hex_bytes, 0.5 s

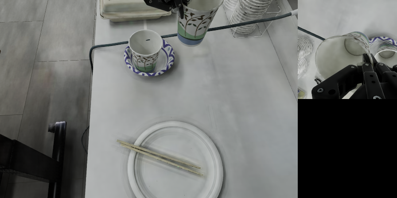R 71 287 340, 28 95 15, -86 31 -41, 5. Camera 539, 2 89 45, 100 -2 0

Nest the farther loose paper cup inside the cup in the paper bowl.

5F1A1A7F27E87FD7EDFFF
